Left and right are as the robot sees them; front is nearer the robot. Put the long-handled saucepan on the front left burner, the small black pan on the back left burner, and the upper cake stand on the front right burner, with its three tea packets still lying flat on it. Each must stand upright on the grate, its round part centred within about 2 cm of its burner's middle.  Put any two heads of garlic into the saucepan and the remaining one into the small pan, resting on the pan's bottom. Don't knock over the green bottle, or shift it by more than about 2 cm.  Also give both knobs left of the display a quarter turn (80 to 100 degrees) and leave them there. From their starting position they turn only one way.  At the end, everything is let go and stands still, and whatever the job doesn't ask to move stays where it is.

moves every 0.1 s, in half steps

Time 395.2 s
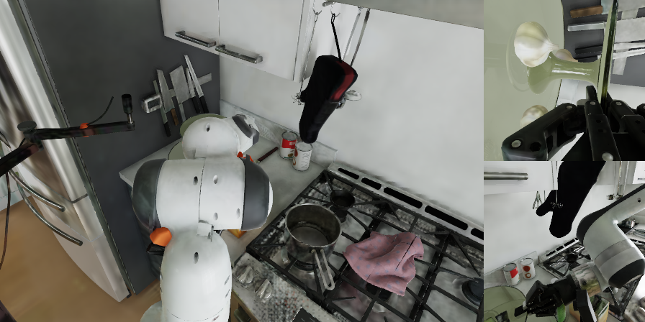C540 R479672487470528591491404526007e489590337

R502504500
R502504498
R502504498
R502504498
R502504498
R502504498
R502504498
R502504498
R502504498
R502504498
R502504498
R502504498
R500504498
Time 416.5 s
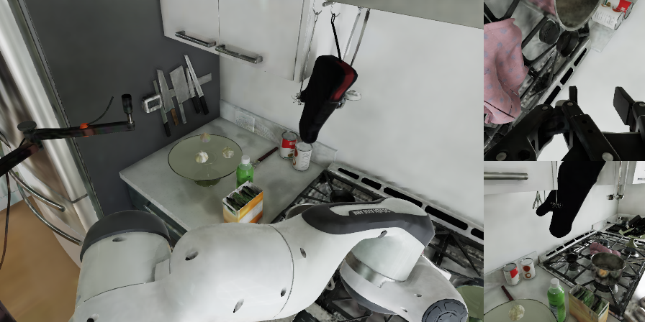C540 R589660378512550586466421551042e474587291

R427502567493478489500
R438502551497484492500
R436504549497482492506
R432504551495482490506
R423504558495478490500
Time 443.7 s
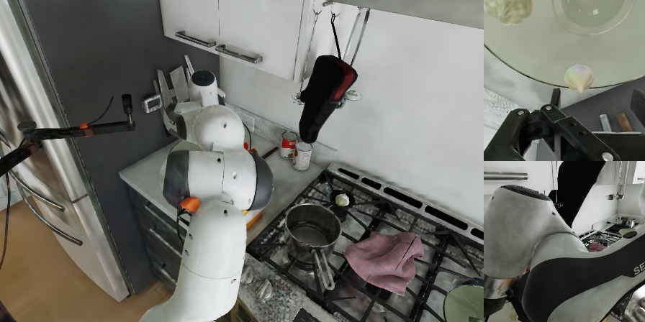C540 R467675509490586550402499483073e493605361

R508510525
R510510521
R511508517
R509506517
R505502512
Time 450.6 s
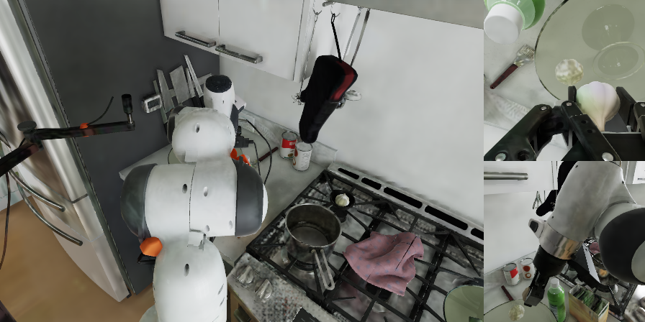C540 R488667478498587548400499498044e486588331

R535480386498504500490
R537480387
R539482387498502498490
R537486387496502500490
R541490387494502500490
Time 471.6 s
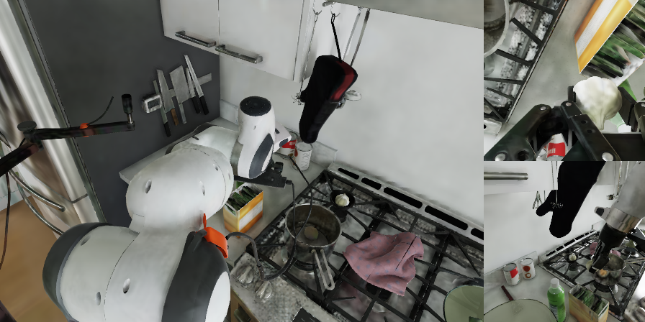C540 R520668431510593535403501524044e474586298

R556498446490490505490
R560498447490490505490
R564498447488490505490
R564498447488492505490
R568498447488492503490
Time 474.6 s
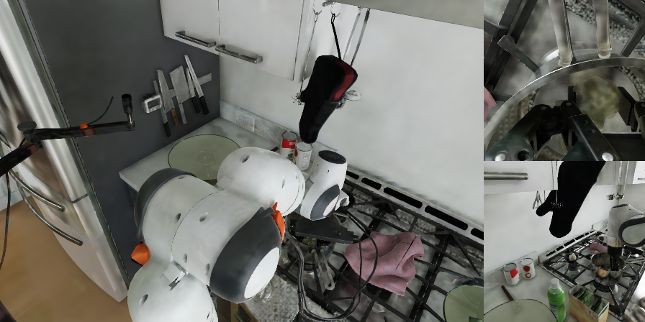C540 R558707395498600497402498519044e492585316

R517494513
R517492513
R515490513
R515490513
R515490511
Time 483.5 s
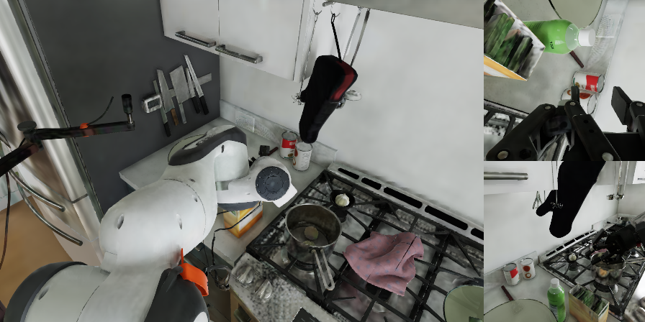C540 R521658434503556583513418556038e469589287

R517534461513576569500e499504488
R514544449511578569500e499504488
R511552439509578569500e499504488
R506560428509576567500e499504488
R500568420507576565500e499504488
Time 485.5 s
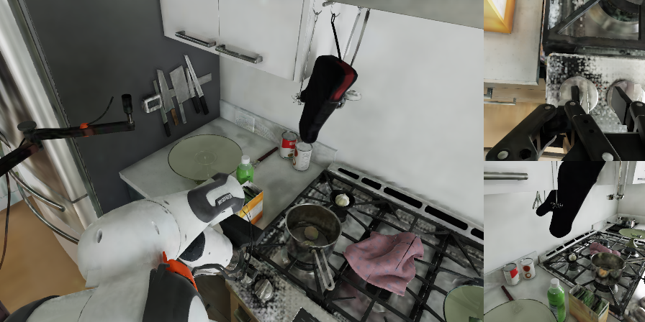C540 R510703376534586539579496438038e469590282

R490492505
R491492509
R493490511
R493490511
R493490511
R493490511
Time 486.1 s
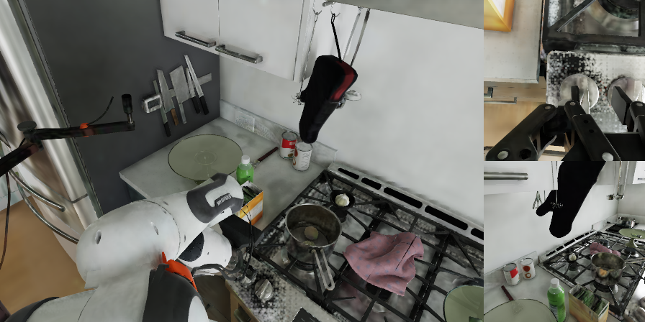C540 R509703376534586538578497437038e469590282

R495492510
R497494508
R500496506
R500498504
hold
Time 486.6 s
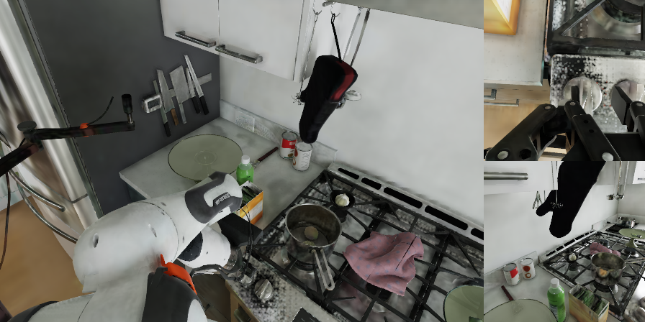C540 R509702377534585540578498438038e469590282

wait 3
R500526500491502507500
R500544502487502513500
R502558502483502517500
R502560506483500517500
R501558508481498515500e563472589
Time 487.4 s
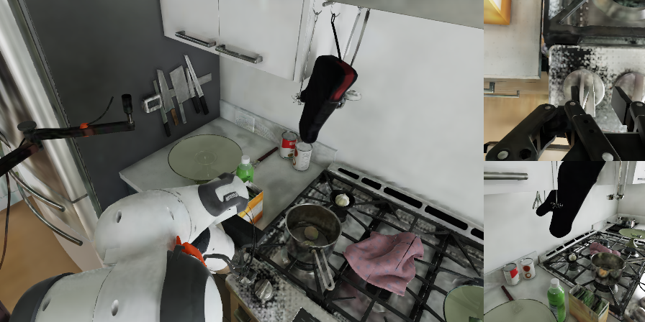C540 R509707376530589534577499436038e473588289

R501550510483496515500e564478581
R501542510485494511500
R505534508487496509500
R511526507490496505500
R515522507494494502500
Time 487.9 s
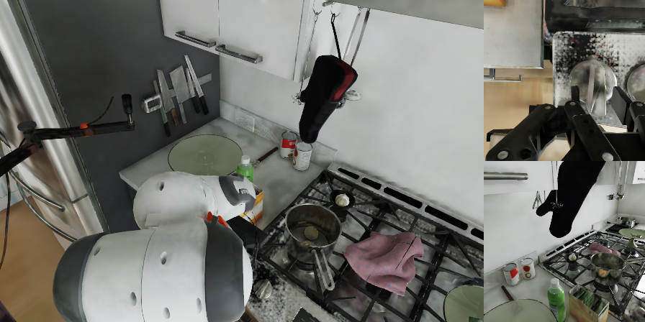C540 R507713377522594527576500436038e480585299

R517522509496494500500
R515522509498494498500e520496530
R515518511498494498500e518498523
R511514509
R510512507
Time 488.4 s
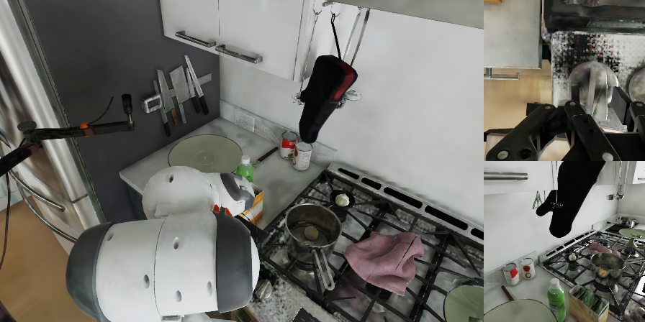C540 R508715377522594525577499436038e482585302

R511510507
R513508507502496498462
R513506507502496498462
R510506505502496500465
R504506500500498500475
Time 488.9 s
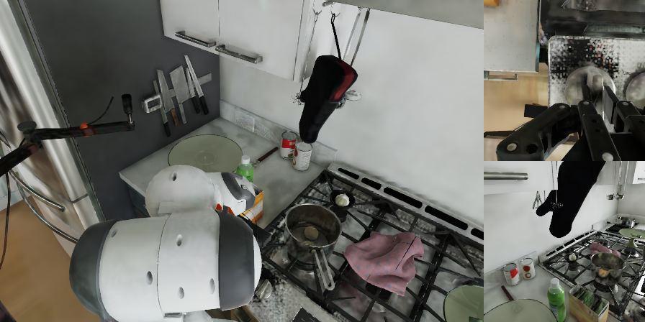C540 R509716377523594525578498437017e483585303

R500500500500500500483
R500500500500500500483
R500500500500500500483
hold
R500500500496480496490
R498500500493460489490
R498500500482420479490
R498500500474388470490
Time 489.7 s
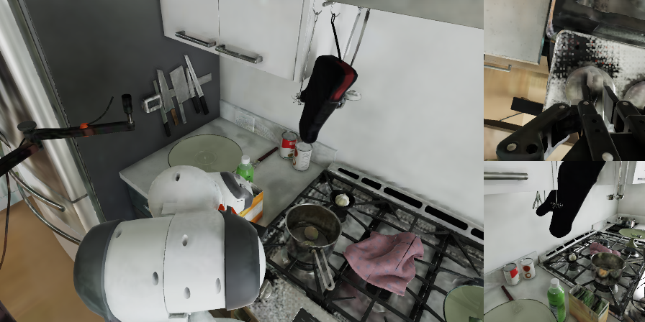C540 R509716378523594525590490457017e484585303

R498500500469368465490
R498500500467358463490
R498500498467354461490
R498500498467352461490
R500500498472372468490
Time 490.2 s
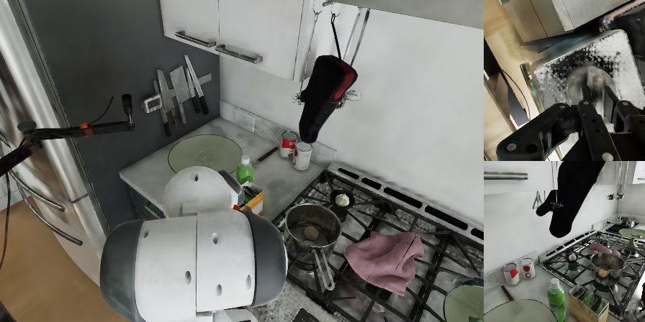C540 R509716378524594525584467544017e491585303

R500500496476392472490e517502485
R500500496485428483490e507502485
R500500496493458491490
R500500496498478496490
R500500496500488500490
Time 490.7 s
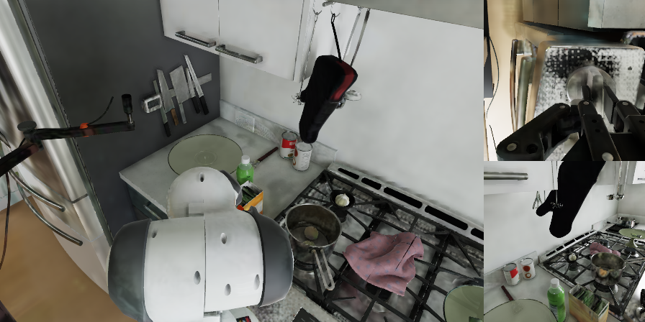C540 R509716378524594525559466573017e493585303

R500500496500490500490
R500500496502492500490
R500500496
R500500496
R500500496
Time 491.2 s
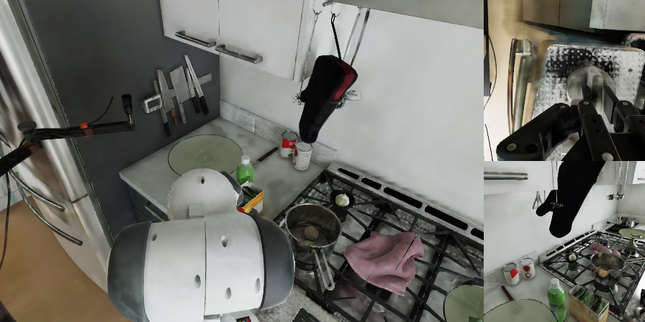C540 R509716378523594526557465575017e493585302

R502502496
R502502496
R502502496
R502502496
R502502496
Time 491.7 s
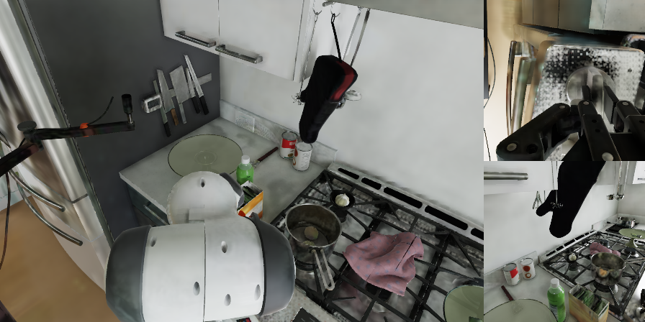C540 R509716378522594527556465575017e493585301

R502502496
R502502496498502500521
R502502496498502500521
R502502496498502500521
R500500500498502500512
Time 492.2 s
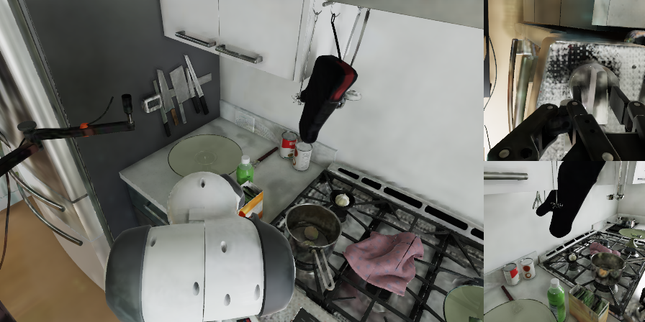C540 R509716377522594526557465575036e493585301

R498496504
R498496506
R498496506
R498496506
R498496506
R498498504
hold
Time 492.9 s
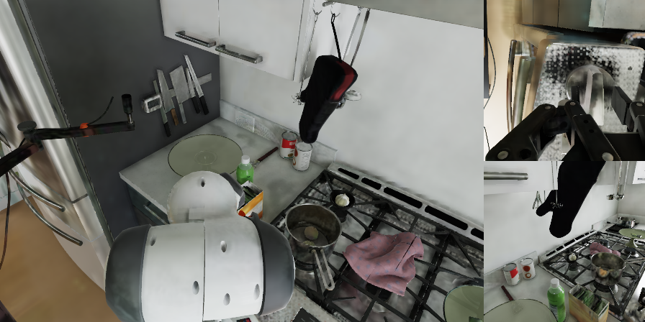C540 R509716378522594527557465574038e493585301

hold
R498500496
hold
hold
hold
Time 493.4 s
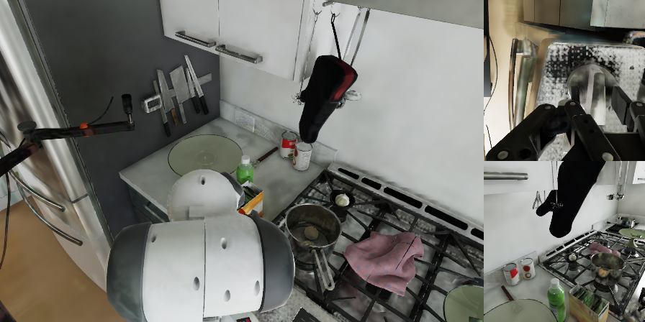C540 R509716378523594526557466574038e493585301

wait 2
R498478500512510497500
R498456498522524496500
R502450494528536498500
R511454487530544502500
R521468482529548508500e456512418
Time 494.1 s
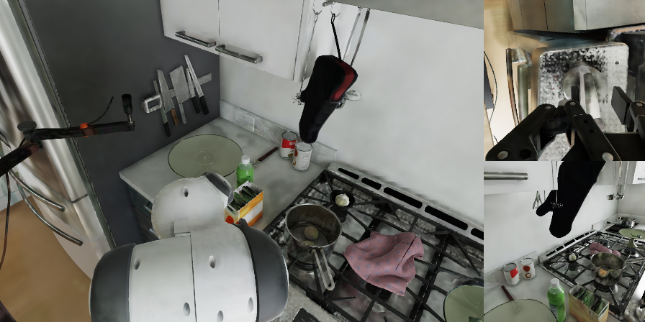C540 R508710378527591530569460560038e490585296

R530480478527550512500e451512428
R532488478525552514500
R531496482525552516500
R525500484525552518500
R523502484525552518500
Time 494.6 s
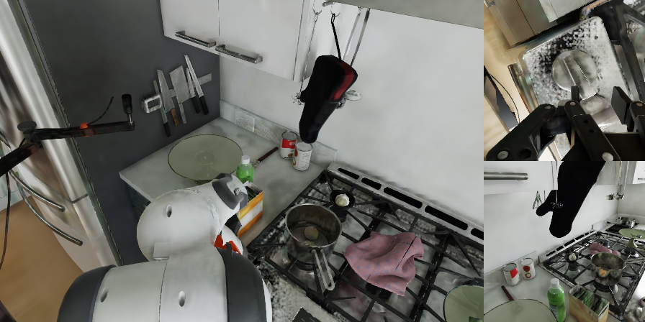C540 R512708374529591531586461533038e485587289

R523502484525552518500
R523502484525552516500
R525502484525552516500
R525502484525552516500
R525502484525552516500
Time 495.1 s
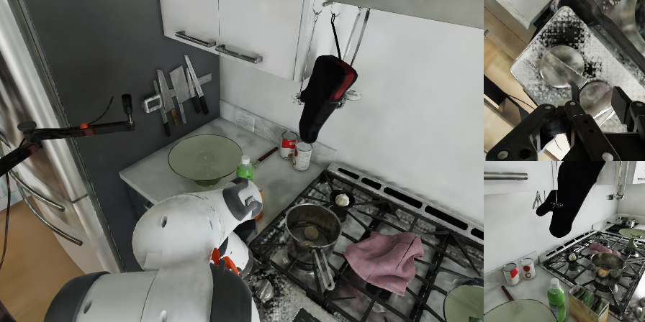C540 R516708371528591531596472496038e481588285

R525502484525554516500
R527502484525554516500
R527502482525554516500
R527504484523552516500
R525506484521550516500e488508479
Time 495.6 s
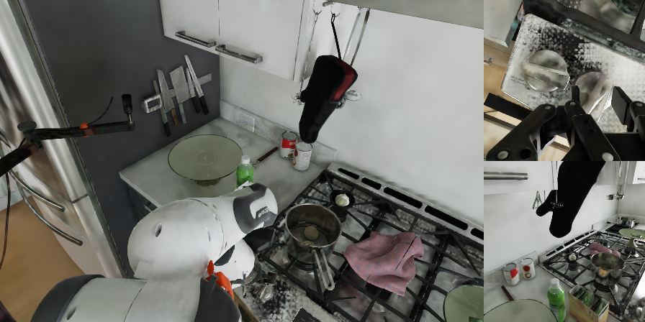C540 R519708368528591531592484463038e478588283

R523514486517548517500e501502492
R521520488513544519500
R517528489507536519500
R513532493501528516500
R508534501499522514500
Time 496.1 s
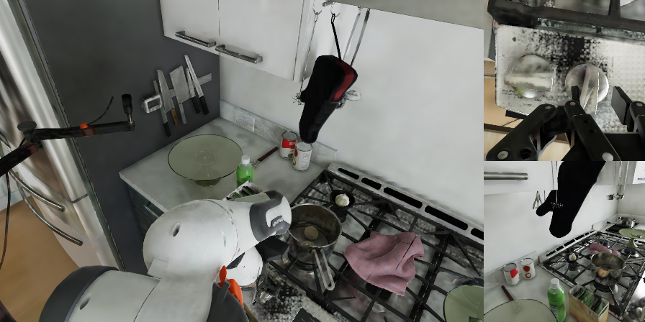C540 R521710364525593528582496443038e480588284

R506530506497516512500
R505528510499512508500e531488543
R505528514500508506500e529490536
R507526515
R511522513
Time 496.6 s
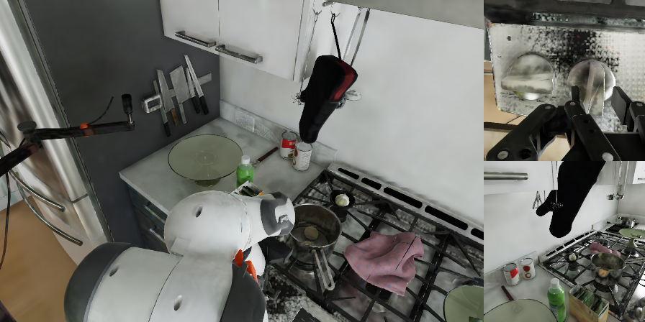C540 R521714365521595525579499438038e485586290

R515516511
R515510509
R515506509504502496500
R513506509504502496500
R513506509504502496462
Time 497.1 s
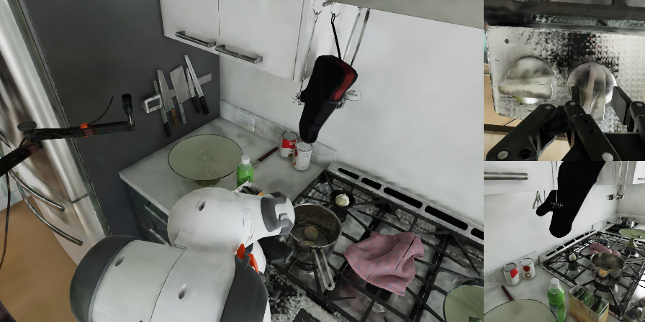C540 R522715366521595525578499438036e485586292

R510506507504500496462
R504506502502500498466
R498504498500500498476
R496504496500500500485
R496504496500500500485
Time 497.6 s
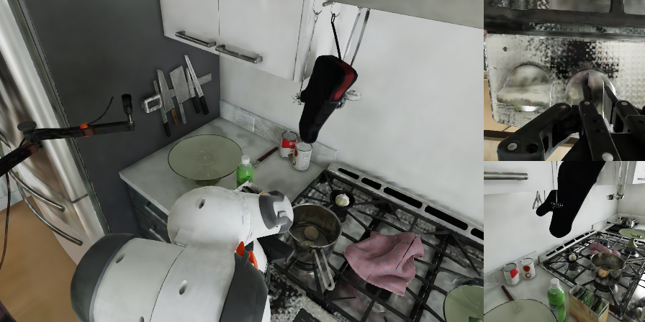C540 R523716367522594526578499437016e485586293

R496504496500500500485
R496504496
R496504496
R496504496
R496504496
R496504496
R496504496
R496504496
R496504496
R496504496
R496504496
R496504496
R496504496
R496504496
R496504496
R496504496
R496504496
R496504496
R496504496494476494490
R496504496489454487490
R496504496480416476490
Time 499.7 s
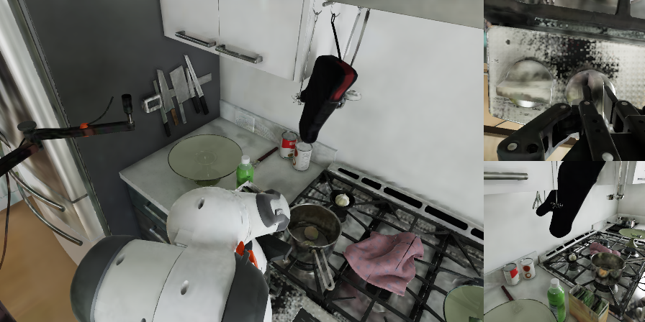C540 R523716367523594526585493448016e486586292

R498504494474390470490
R498504494469370465490
R498504494467360465490
R501504492465356463490
R501504492465354463490e546510479
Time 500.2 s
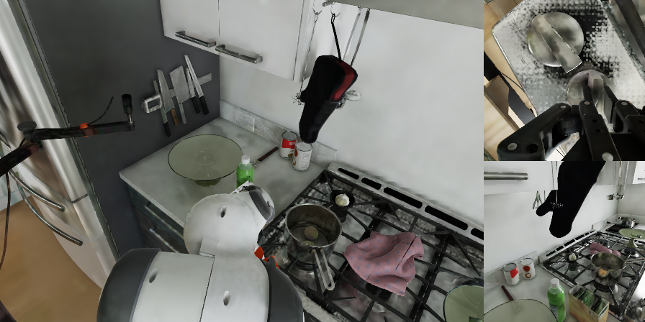C540 R522716367523594526591469529016e494587290

R503502492470376468490e529508482
R505502490476396474490
R507502492483432483490
R507502492491462491490e509504489
R507502492496480496490
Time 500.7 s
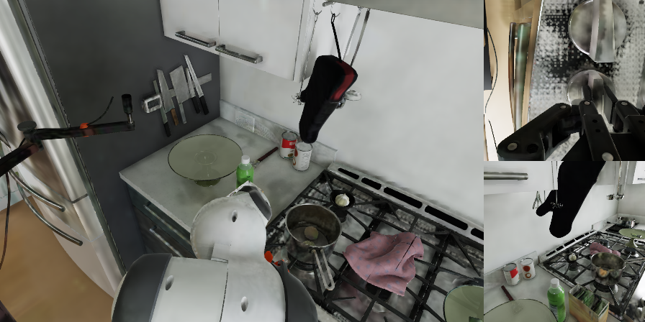C540 R521716367523594526560465572015e498588289

R509502493498488498490
R509502493498492500490
R509502493498494500490
R509502493
R509502493
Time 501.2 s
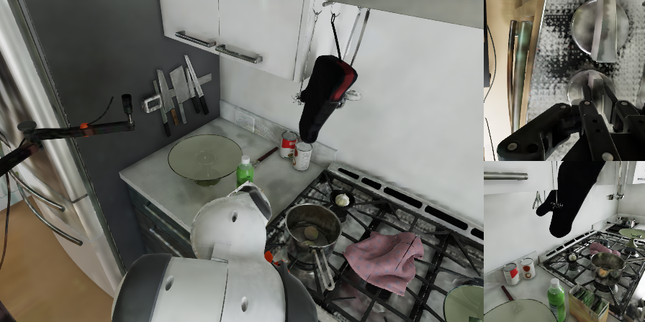C540 R521716367523594526558465574015e498588289

R509502493
R509502493
R509502493
R509502493
R509502493
R509502493500496500523
R509502493500496500523
R509502493500496500523
R509500491498498500514
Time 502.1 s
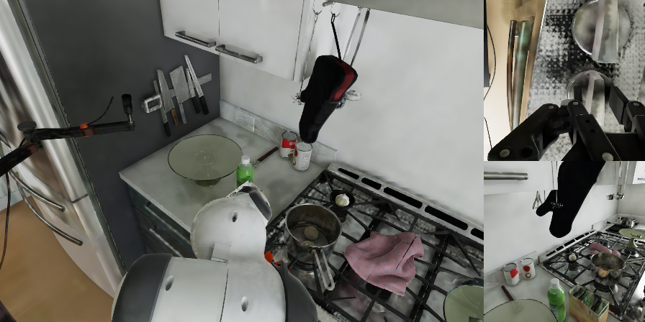C540 R521716367523594526557465574036e498588289

R509498493
R506498494
R504496496
R500496500
R498496502
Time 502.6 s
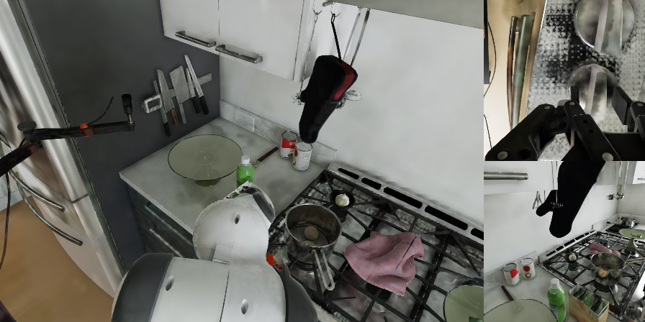C540 R523716366523594526557466575039e498588288

R498496502
R498496502
hold
hold
hold
hold
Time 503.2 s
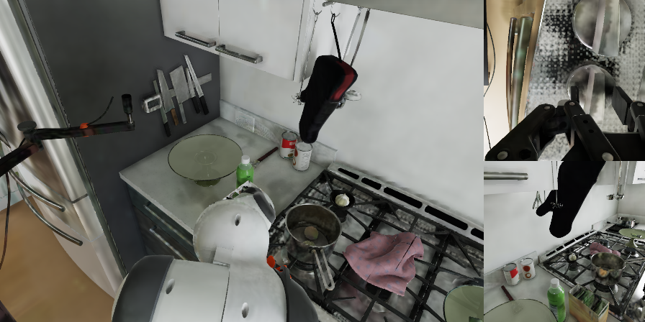C540 R523716366523594526557465575039e498588288

hold
hold
R498472498508502495500
R496444496519506487500
R494418496529512482500e440540373
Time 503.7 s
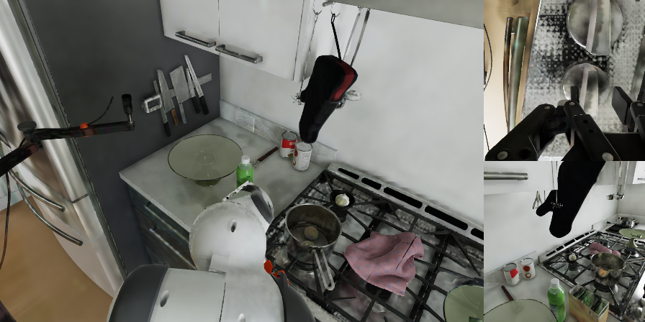C540 R522712367526592529557462573039e496589284

R492406493538516481500e423556352
R497432490529514486500
R503460486521510492500
R503486488512506497500
R501500488506504498500
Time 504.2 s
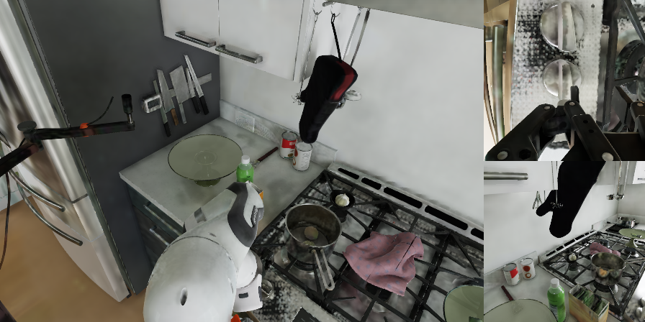C540 R522701367533586540558448563039e488595268

R501506490
R501508492
R500506494
R502504498
hold
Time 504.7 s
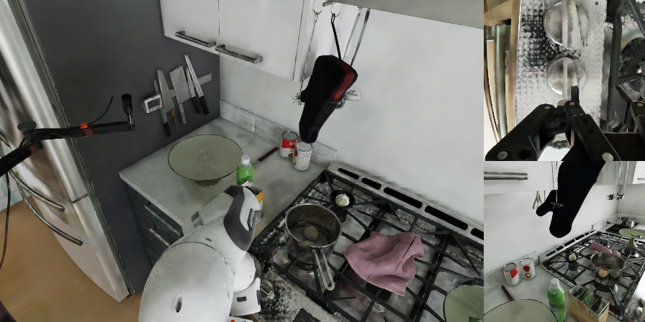C540 R521702365534585540558448562039e488596267

R504500502
R504500504
R504500504
R504500504
R504500504
R502500504
hold
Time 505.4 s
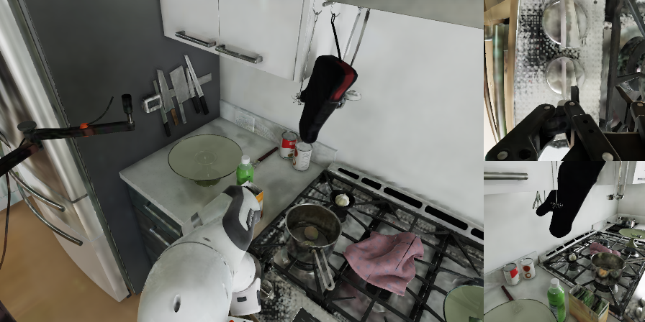C540 R522702366534585540558448562039e488596267

hold
hold
hold
hold
hold
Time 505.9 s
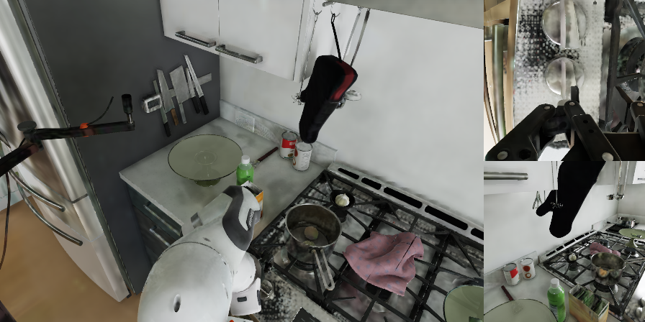C540 R522702366534585540558447562039e488596267

hold
hold
hold
hold
hold
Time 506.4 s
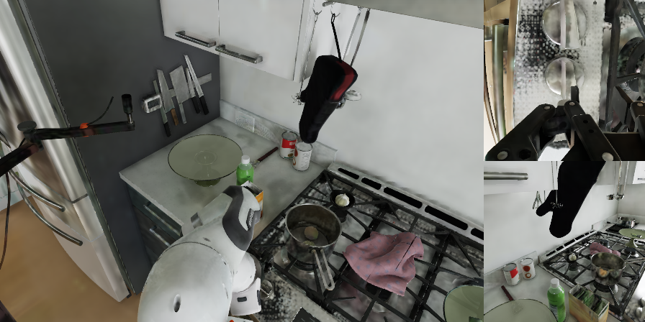C540 R522702366534585540558447562039e488596267

hold
hold
hold
hold
hold
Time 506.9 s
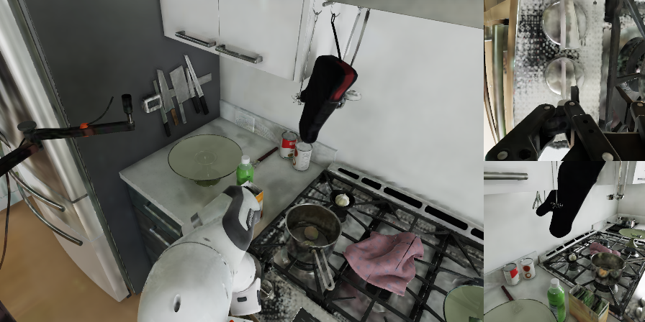C540 R522702366534585540558447562039e488596267

done
